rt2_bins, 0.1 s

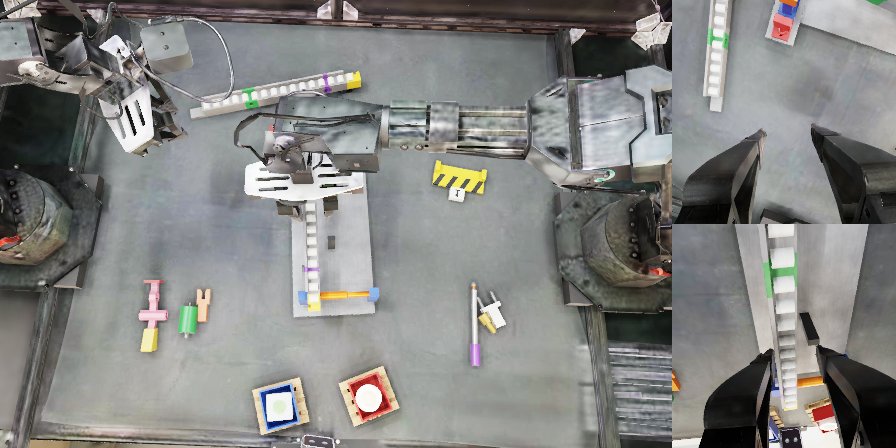R 14 21 108, -9 -8 -99, 6 -100 7, 31. L 119 214 173, 17 -37 -91, -90 -43 1, 35. Camera -209 -11 784, 29 0 -96, 3 -100 1

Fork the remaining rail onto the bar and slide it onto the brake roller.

0 128 128 128 129 128 128 148 128 128 128 128 128 128 130
